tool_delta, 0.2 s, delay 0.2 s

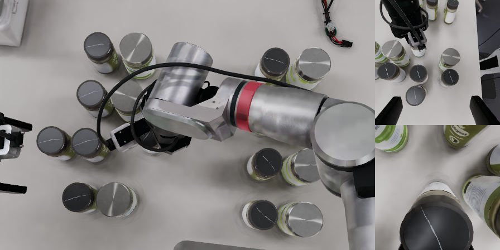R -46 889 161, -13 99 -7, -45 0 89, 42. L -267 720 83, 63 77 -7, 0 -9 -100, 88. Camera 967, 0 98 19, 100 0 0

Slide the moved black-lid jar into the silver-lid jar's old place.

R524500504500500500501 L500500500500500500500
